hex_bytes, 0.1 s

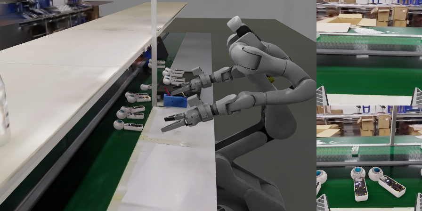R 98 643 2037, -93 34 11, 12 1 99, 119. L 32 656 1524, -92 36 13, 13 -1 99, 119. Camera 828, 0 34 94, 100 0 0

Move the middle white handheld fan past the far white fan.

8007EE8788147E37FA580800800800800800800023
